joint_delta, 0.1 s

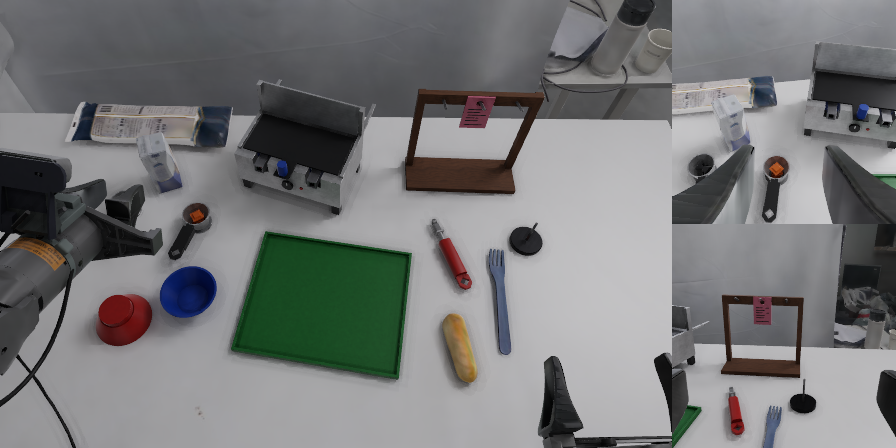R joints 16 0 0 2 8 -3, 188 -292 221, 100 3 -1, 3 -100 1, 105. L joints -12 65 -49 10 14 -11, 363 222 274, 89 -15 -43, -18 -98 -3, 35. Camera 39 -18 722, 54 0 -84, 0 -100 0

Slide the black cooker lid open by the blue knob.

L448666364505523483499
